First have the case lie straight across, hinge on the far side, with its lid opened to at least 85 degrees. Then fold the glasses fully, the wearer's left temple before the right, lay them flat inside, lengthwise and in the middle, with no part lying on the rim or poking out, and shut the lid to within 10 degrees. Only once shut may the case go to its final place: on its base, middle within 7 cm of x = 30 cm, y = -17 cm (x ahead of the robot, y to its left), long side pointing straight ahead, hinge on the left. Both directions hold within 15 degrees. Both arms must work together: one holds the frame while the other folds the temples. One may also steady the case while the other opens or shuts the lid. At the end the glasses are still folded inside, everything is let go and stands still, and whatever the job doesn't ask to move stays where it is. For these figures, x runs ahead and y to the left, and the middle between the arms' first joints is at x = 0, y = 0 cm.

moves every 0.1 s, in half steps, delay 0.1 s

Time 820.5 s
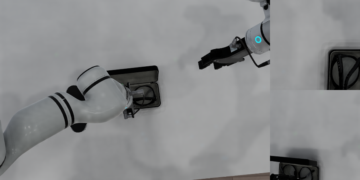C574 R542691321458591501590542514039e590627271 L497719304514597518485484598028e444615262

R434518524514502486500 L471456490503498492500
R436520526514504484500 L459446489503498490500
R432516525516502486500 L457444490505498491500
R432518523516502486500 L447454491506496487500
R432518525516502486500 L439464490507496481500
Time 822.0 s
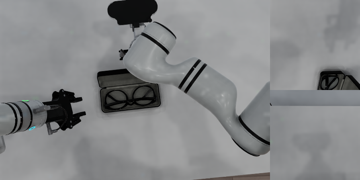C574 R500708332493594534599503512039e548628273 L467697297544584530475480595029e399605235

R482508498 L496502497
R482506498502500498500
R483508494
R485508494502500498500
R487508494
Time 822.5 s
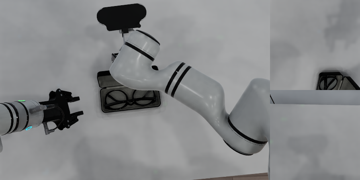C574 R497710333495593536599501511039e544625273 L467698296544585530474480595029e399606234

R485508494502500498500e486488502
R490504497e493486507
R494500499
hold
hold
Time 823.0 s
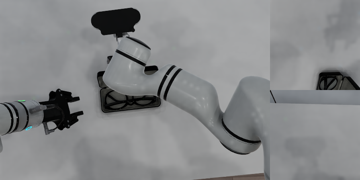C574 R495711332496593538599499511039e543624273 L467698296544585530474480595029e399606234

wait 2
R501502476
R504506452
R512508439
R515506435
R515510435e530514500
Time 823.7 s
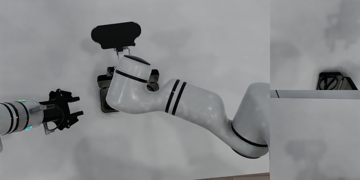C574 R496711321496592538599500511039e548629272 L467698296544585530474480595029e399606234

R512512441e524506503
R512516455
R509522463
R506524473
R501524476
